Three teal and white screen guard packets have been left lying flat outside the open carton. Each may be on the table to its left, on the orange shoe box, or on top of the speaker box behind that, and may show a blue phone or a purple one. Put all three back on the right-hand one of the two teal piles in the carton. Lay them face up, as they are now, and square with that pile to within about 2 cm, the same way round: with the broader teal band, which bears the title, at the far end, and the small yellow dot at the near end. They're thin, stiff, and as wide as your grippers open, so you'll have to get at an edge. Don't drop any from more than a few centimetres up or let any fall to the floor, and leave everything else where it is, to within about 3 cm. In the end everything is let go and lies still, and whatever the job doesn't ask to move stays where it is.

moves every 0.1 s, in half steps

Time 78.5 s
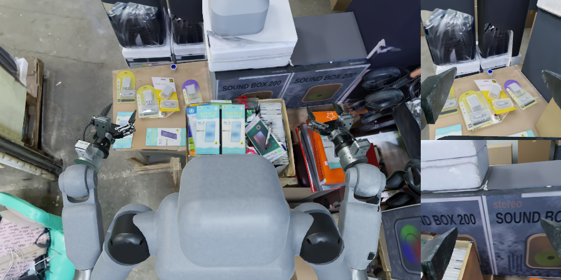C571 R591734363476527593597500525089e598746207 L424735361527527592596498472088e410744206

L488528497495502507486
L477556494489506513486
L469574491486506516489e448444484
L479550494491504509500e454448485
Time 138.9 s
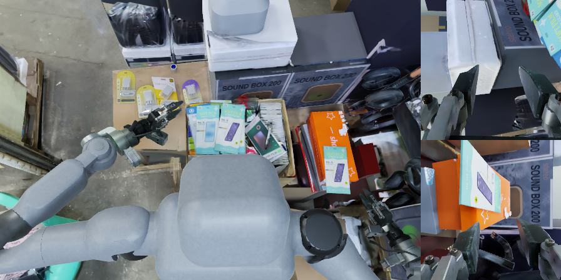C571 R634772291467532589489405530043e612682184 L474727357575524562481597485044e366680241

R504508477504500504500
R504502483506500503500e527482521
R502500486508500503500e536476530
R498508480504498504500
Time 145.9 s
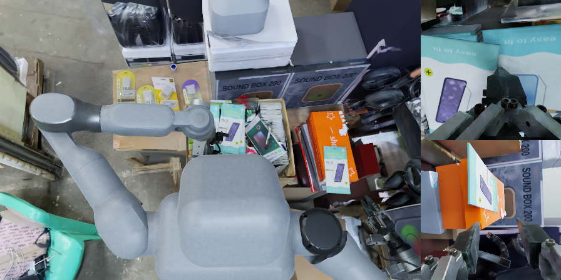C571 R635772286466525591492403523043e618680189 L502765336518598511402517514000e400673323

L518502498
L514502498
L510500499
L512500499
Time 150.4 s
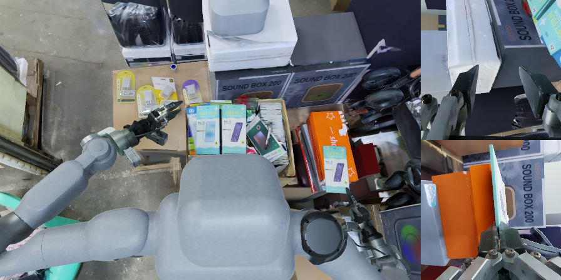C571 R626783297473515595496401514005e618694190 L473727357574524563481597484045e366682239

hold
hold
hold
R502470496
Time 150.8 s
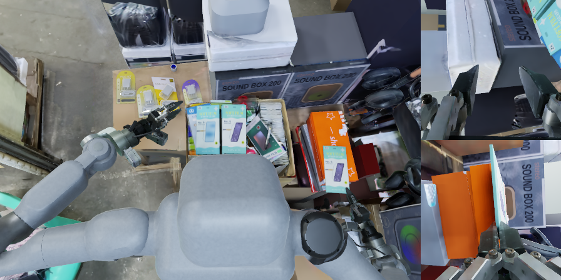C571 R626783297473515595496401514005e618694190 L473727357574524562481597484045e366682239

R503440492
R501434492
R480440502502498502500
R460438517504494502500
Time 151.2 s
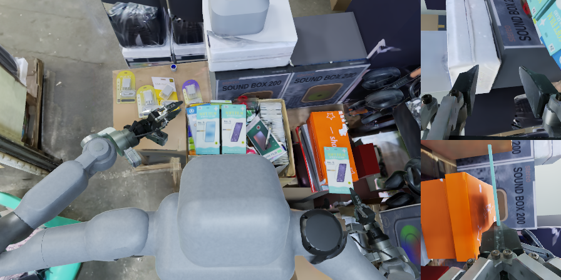C571 R624772296471515595496401515003e617683188 L474727357574524562481597484045e366682239

R464452518504494502500
R458464523504494502498
R447470530504494502498
R436464537504492502498
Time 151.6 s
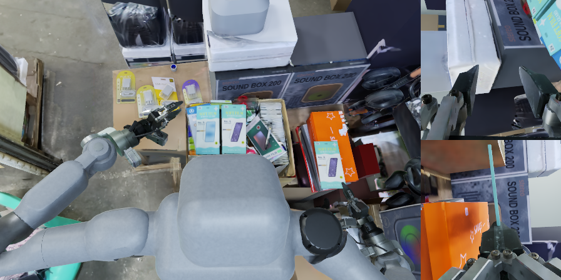C571 R614767300466515593495401514003e616679188 L474727357574524562481597484045e366682239

R460474525504496502498
R462472524504496502498e485508488
R451472530504494502498e484510486
R436460539508492503498
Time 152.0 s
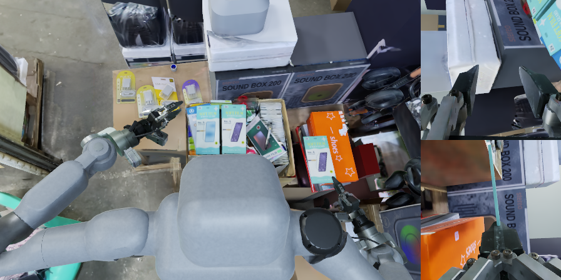C571 R604763305462514592496401513003e614679186 L474727357574524562481597484045e366682239

R461472527506494501498
R460474525504494502498
R447472532504492502498e491510493
R434462538506490503498e491514491
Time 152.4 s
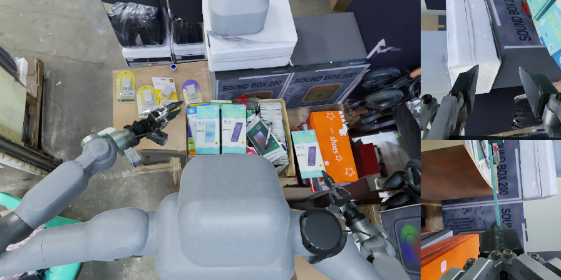C571 R595760310458513590496401512003e614680186 L474727357574524562481597484045e366682239

R463470526506496501498
R460472525504496502498
R447470530504494502498
R434462538506490503498
